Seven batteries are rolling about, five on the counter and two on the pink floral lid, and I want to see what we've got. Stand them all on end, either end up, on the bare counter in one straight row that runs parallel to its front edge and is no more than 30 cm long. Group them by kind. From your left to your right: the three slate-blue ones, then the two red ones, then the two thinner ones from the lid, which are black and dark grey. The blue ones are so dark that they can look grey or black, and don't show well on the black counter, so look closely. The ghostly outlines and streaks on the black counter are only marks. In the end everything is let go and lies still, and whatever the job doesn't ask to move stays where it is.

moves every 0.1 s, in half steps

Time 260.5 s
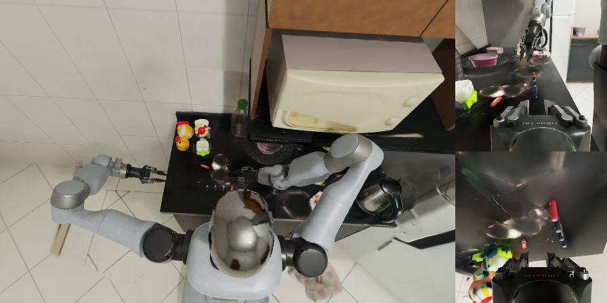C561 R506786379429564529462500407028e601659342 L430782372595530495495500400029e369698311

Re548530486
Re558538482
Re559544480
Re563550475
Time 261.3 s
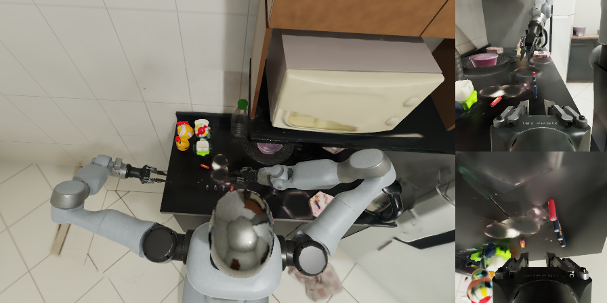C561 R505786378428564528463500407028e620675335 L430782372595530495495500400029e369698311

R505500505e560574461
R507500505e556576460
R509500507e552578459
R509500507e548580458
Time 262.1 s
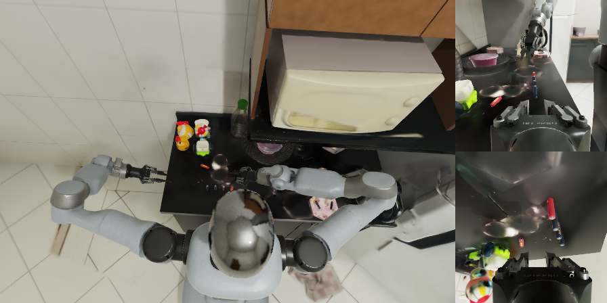C561 R505786378428564528463499407028e633699324 L430782372595530495495500400029e369698311

R513502506e525588453
R513502508e520588452
R513504508
R513504508
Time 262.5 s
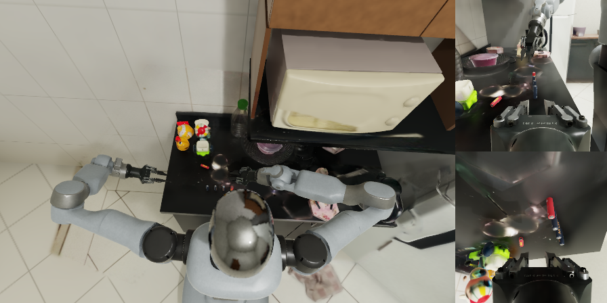C561 R505786378428563528463499407028e636709319 L430782372595530495495500400029e369698311

R515504506
R511502504
R505500503
hold
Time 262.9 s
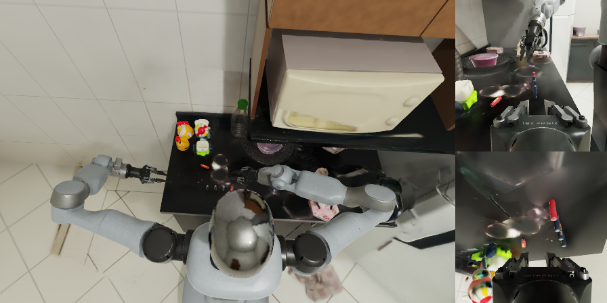C561 R506786379429564529462500407028e636711318 L430782372595530495495500400029e369698311

hold
hold
hold
hold
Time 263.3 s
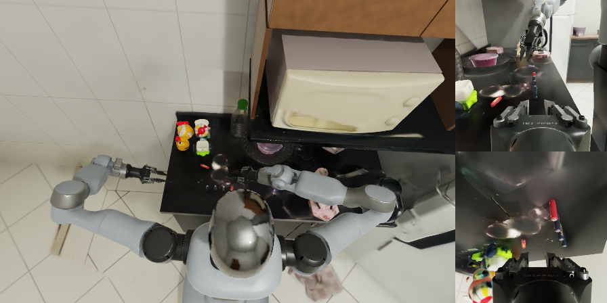C561 R506786379429564529462500407028e636712319 L430782372595530495495500400029e369698311

R484506513
R468510528
R434522554e440496587
R411532576e413494612
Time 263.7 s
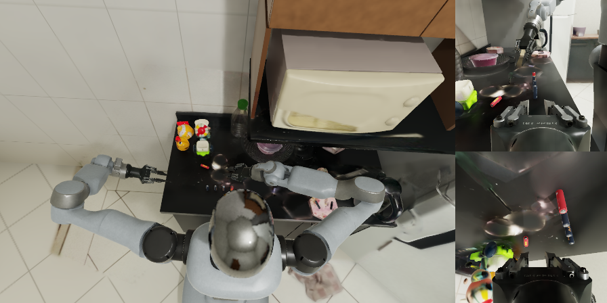C561 R496789386428564529462499407028e629713328 L430782372595530495495500400029e369698311

R410540578
R415546575
R441544548e425498563
R464536528e445482546
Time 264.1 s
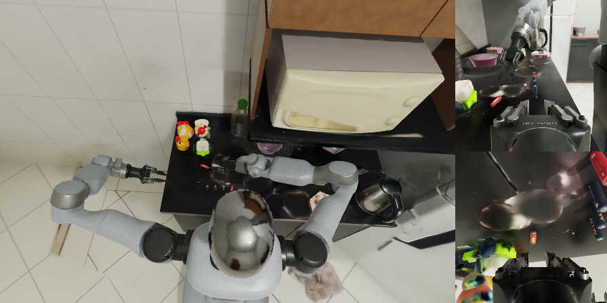C561 R481797398428564529462499407028e613714344 L430782372595530495495500400029e369698311

R490522514
R497506507
hold
hold
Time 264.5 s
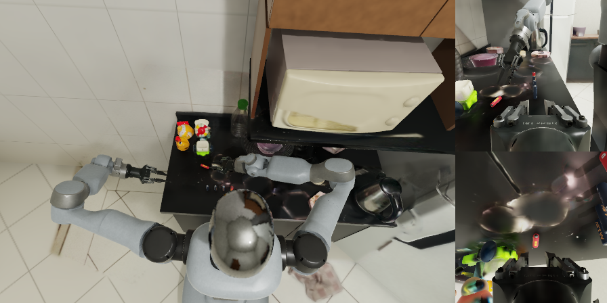C561 R481799399429564529462500407028e610713346 L430782372595530495495500400029e369698311

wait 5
R485520507501500504500
R471538511504502510500
R467554508504502510500e459518521
R469556507501502508500e452508526
